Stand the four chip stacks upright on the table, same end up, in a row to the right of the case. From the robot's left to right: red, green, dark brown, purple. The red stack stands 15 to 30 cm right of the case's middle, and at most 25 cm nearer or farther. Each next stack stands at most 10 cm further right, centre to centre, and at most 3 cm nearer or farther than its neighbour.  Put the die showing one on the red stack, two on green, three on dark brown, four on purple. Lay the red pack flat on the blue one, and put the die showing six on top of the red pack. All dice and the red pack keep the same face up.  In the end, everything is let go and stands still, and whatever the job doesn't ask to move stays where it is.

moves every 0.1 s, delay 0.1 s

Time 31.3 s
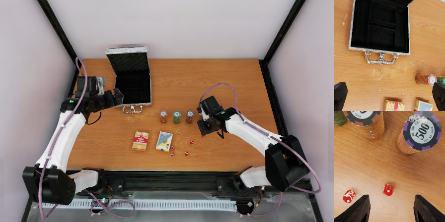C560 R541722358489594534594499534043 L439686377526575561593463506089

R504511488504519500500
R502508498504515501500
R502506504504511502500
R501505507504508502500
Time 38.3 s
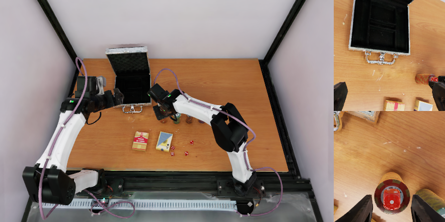C560 R491722379485592535592500538040 L439686377526575561593463506089

hold
hold
hold
R501487500
R501472501
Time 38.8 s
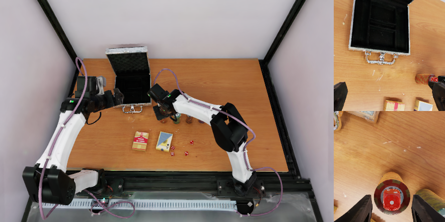C560 R491722379486593535592500538040 L439686377526575561593463506089

R510459492500505499500
R517448485502511501500
R529460474502515500500
R535467466503517501500
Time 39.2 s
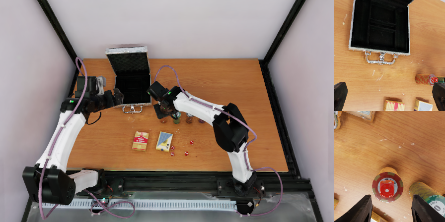C560 R495715377490593534594498533040 L439686377526575561593463506089

R538479462503517502500
R529488471502514501500
R527495475502514502500
R526497476503515502500
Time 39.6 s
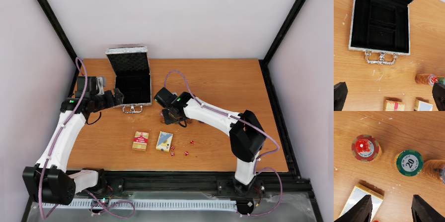C560 R505713367495593536598497522040 L439686377526575561593463506089

R532501470503516502500
R523494477504513503500
R521494480506514505500
R521498480506514505500
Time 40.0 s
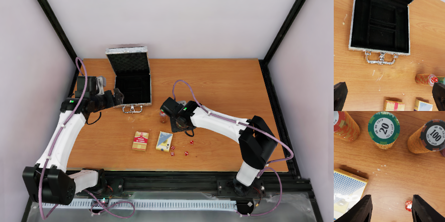C560 R514716358500594535599496511040 L439686377526575561593463506089

R528506474505516503500
R522503480504513503500
R519506484505514504500
R516510487505514504500
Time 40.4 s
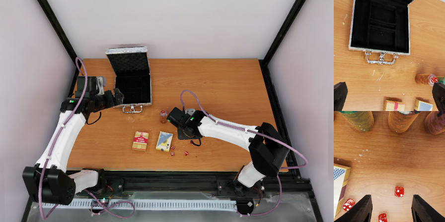C560 R521720351504593535600495501040 L439686377526575561593463506089

R517515485505514503500
R514512487505513503500
R509505493505511504500
R503503500505509504500
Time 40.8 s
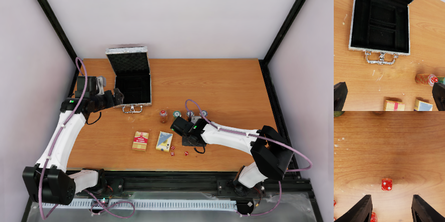C560 R527727345509593535599495490040 L439686377526575561593463506089

R499503503505506504500
R497505504504504503500
R498507503503503502500
R498507503502503501500
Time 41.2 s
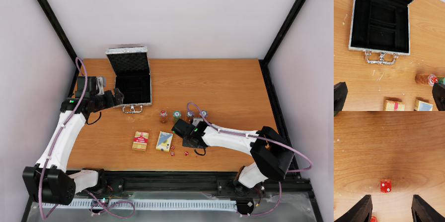C560 R527728345507593537599498487040 L439686377526575561593463506089

R499508502501503501500
R499508502
R500508501
R501505501
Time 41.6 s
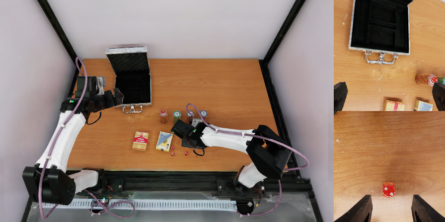C560 R526731346507593537599498486040 L439686377526575561593463506089

R501503501
hold
hold
R502500499
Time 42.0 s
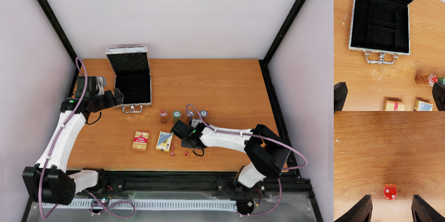C560 R526732346506592538599499486040 L439686377526575561593463506089

R502500499
R503500499
R503500499
R503500499
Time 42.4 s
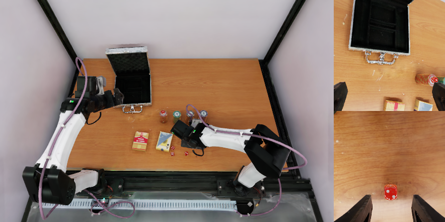C560 R526732346506592538599499485040 L439686377526575561593463506089

R502500500
R502499500
R502499500
R502499500
R501505501500498500500
R500511502500496500500
R499515502500496500500
R496516503500495500500
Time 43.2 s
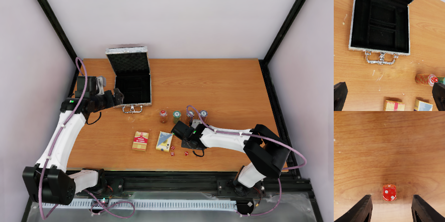C560 R526734346506592538599499486040 L439686377526575561593463506089

R494513504500496501500
R493511505501497501500
R495507504501498501467
R496504503500498501467
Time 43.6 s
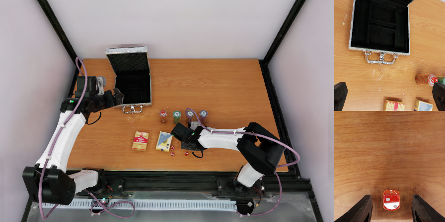C560 R525739346506592538599499488029 L439686377526575561593463506089

R498501502500498501479
R498500501500498500494
R499500501500498500494
R500500500499498500494
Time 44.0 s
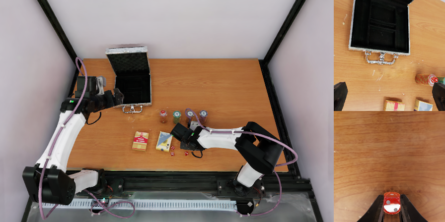C560 R525739347505592538599500488015 L439686377526575561593463506089

R500488500
R500476500
R495460510499499500490
R486444522500500501490
R477439538501501503490
R476444543500501501490
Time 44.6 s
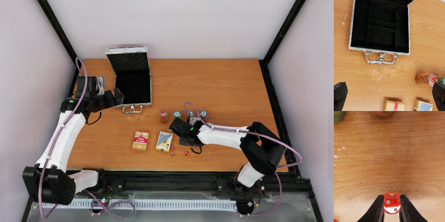C560 R522729351505592539599500487015 L439686377526575561593463506089

R481462539497501498490
R485476534495500496490
R487482529495499496490
R486487529495499498490
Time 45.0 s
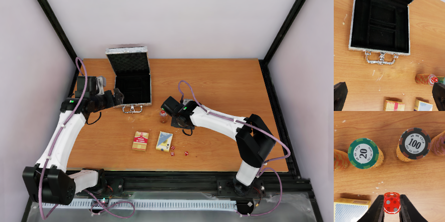C560 R515717365506591540598502483015 L439686377526575561593463506089

R484491529496500499490
R485496526497500500490
R488499520497499500490
R492497511
